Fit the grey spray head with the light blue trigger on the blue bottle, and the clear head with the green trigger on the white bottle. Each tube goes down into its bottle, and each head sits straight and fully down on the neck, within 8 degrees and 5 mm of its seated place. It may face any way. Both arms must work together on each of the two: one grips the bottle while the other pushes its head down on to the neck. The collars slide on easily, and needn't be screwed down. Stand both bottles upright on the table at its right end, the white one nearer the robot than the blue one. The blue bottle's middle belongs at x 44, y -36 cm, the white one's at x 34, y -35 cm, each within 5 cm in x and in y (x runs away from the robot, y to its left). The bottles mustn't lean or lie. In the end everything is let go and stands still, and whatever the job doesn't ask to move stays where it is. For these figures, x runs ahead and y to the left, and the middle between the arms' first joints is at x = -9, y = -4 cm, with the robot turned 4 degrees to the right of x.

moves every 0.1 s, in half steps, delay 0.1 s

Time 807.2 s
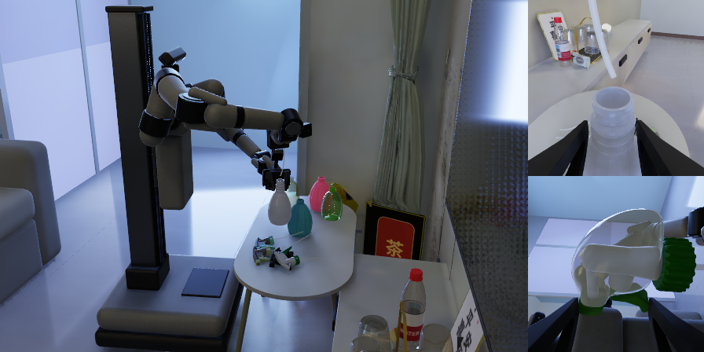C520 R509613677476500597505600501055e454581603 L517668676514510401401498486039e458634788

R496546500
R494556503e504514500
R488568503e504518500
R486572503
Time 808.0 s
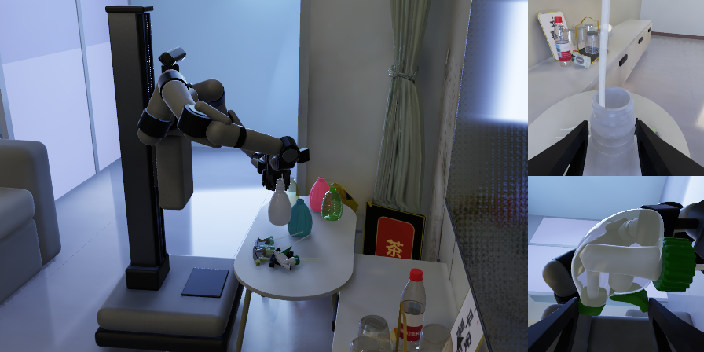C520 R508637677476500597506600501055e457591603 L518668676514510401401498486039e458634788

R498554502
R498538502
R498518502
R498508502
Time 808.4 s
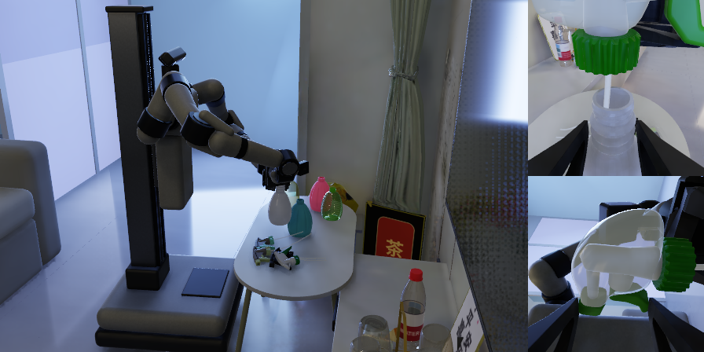C520 R508644677476500597506600501055e458595603 L518668676514510401401498486039e458634788

hold
hold
hold
hold
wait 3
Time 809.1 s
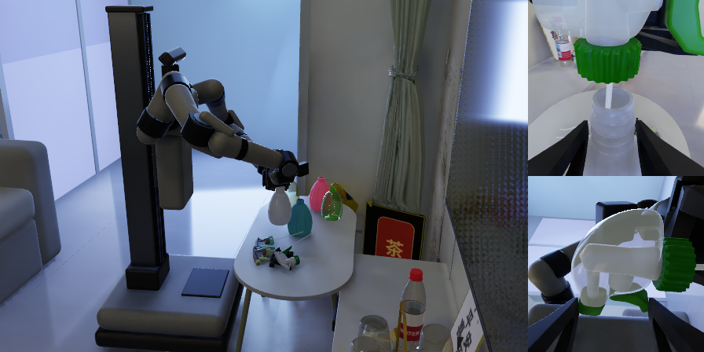C520 R507645677476500597505600502055e458596603 L518668676514510401401498486039e458634788

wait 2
R495506494
R493510491
R493514491
R497516492
R500516496
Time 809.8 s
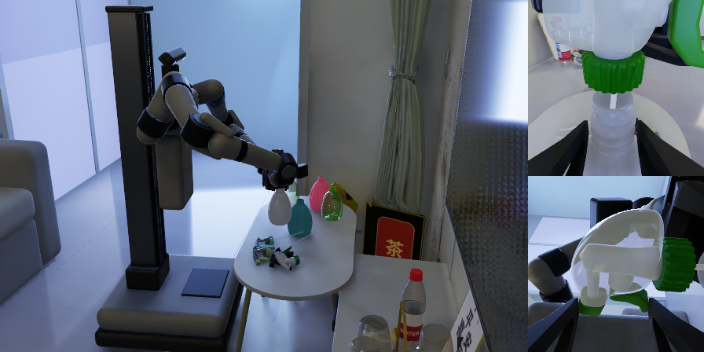C520 R507647676476500597505600502055e458597603 L518668676514510401401498486039e458634788

R500518498
R498514500
R498512500
R500512498
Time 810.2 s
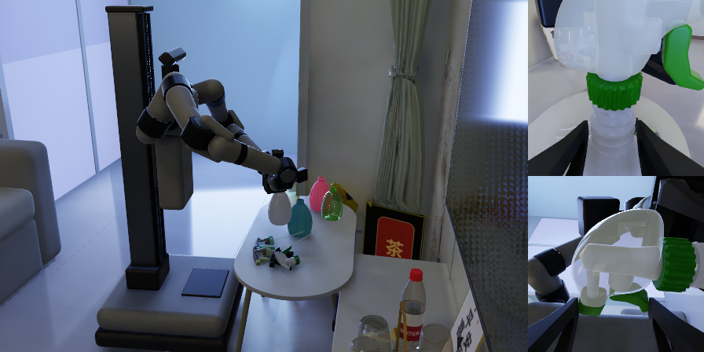C520 R507650676476500597505600501055e458598603 L518668676514510401401498486039e458634788

R500514500
R500516500
R500520498
R500518500
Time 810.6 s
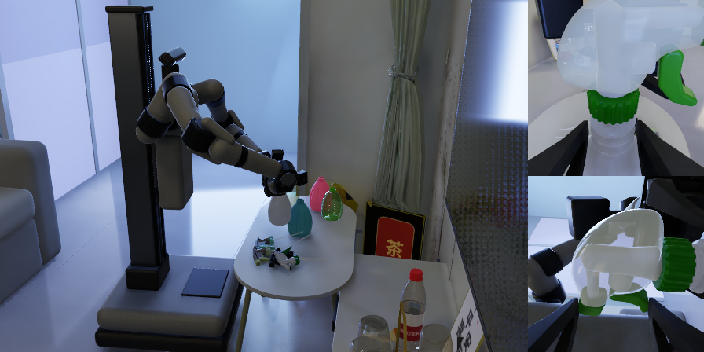C520 R507653676476499597505600502055e459600604 L518668676514510401401498486039e458634788

R500520500
R498514498
R498506498 L500496498
R498504496 L500494498
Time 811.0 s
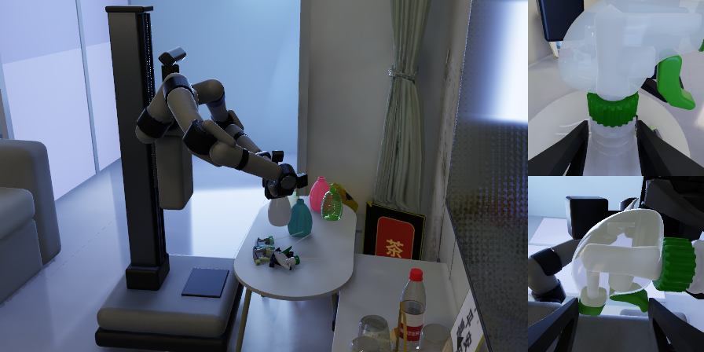C520 R507654676477498597505600503054e460601604 L518670676514511402401498486039e458634788

R498504496 L500494498
R498504496 L500494498
R498504498 L500494498
R498504498 L498494498
R500504498 L500496498
R500504498 L500494498
R498504498 L500494498
R498500498500500500514 L500496498
R500498498498500500513 L500496498
R503496486498502500513
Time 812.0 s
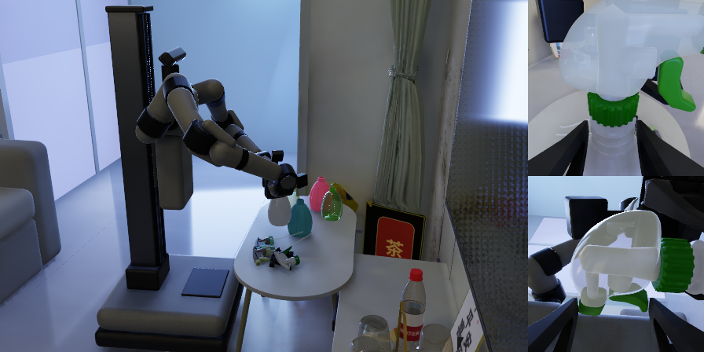C520 R507654676476499597505600503065e459601604 L517667675513508401401499486039e458634788

R508490475 L503516508506498503490
R513484452500500498500 L503518508506498503490
R518480434498498496500 L503512506
R520456434484490481500 L502508504
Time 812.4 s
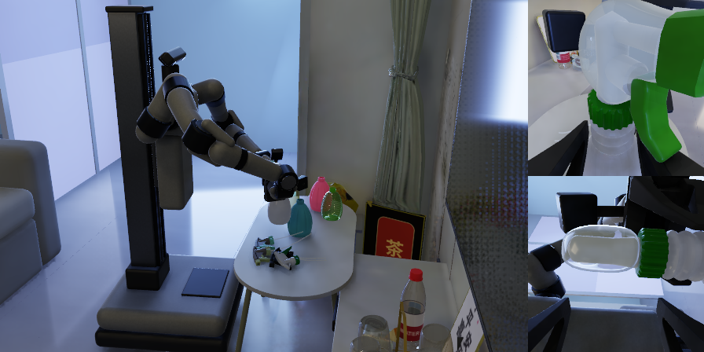C520 R507655669475500597506600501068e459598603 L517667675513509401401499487039e458634788

R516432442473480467500 L502506504
R514414460467472455500 L500506502
R511418471465468451500
R506430477467464449500e476434500
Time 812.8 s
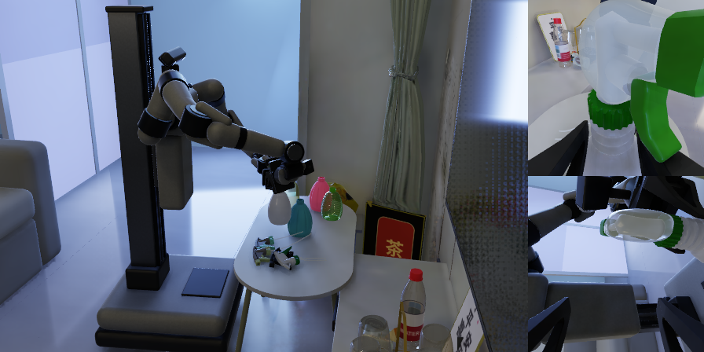C520 R509645660464527589529594483068e456588603 L517668675514510401401498486039e458634788

R506434479469462449500e474440501
R504438483473460448500 L503498490
R502440484475458448500 L506496477500496500490
R498442484477456450500 L509486447498494498490
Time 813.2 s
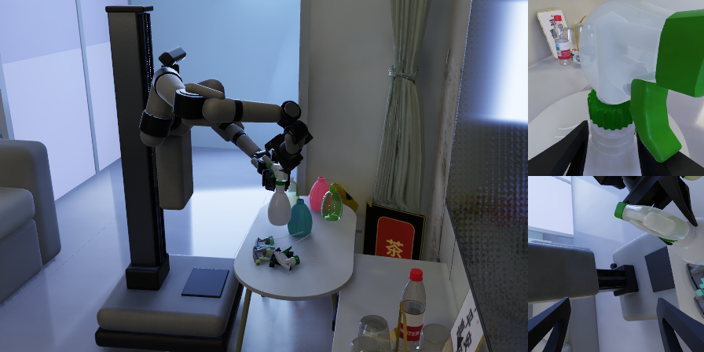C520 R511633655459563566570568479068e451575604 L518669674515511402401497484039e459635786

R498444484479456452500 L510478423498492498490
R498446484481452454500 L514472398498490498490
R499446486481450454500 L519472388498488498490
R497454488486462463500e461462508 L518472380496488498490
